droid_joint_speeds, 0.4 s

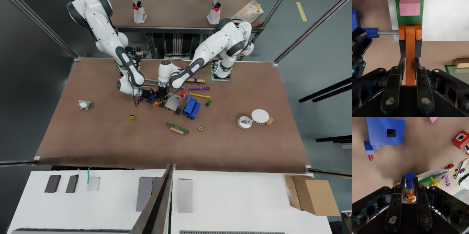R joints 22 11 10 -141 70 143 92, 366 -180 96, -15 61 -78, -82 37 44, 17. L joints -33 39 -30 -94 50 142 113, 424 -111 140, 36 -16 -92, 43 91 0, 16. Camera 877 25 1053, -31 0 -95, -2 100 0

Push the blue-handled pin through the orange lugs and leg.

[0.00, 0.00, 0.00, 0.00, -0.01, 0.00, 0.00, 1.00, 0.00, 0.00, 0.00, 0.00, 0.00, 0.00, 0.00, 1.00]
